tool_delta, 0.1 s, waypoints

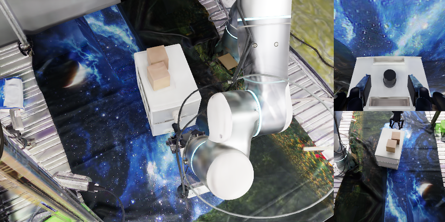R 65 904 374, -16 83 54, -96 0 -28, 51. Camera 1000, 2 89 46, 100 -2 0

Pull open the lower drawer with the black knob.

R492500520500499500501
